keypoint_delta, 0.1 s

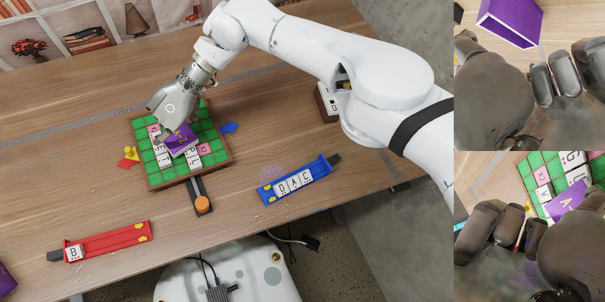R -135 663 400, -30 87 40, 80 0 60, 91, tips -77 -113 230, -74 -222 229, -30 -138 133, -6 -138 135, 8 -150 123. L -537 702 45, 35 85 40, -75 0 67, 94, tips -80 113 220, -84 227 218, -35 150 122, -17 156 123, 5 158 114. Camera 783, 0 90 44, 100 0 0

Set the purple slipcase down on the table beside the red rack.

R500500500496500497504500503i500500500 L501501494501501498500500497
